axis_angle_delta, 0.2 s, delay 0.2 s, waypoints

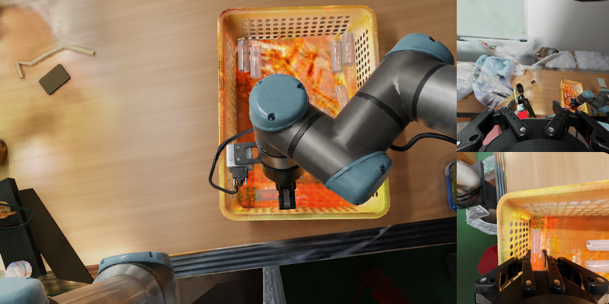R 282 125 40, -29 3 -96, 95 -8 -29, 29. L 258 619 707, 47 -4 -88, 0 -100 4, 88. Camera 220 114 906, 17 12 -98, -14 -98 -15

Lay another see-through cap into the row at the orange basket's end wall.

right position: -0.4 0.1 -1.8; rotation: -0.97 -0.03 -0.24 0.5; gripper: 0.0
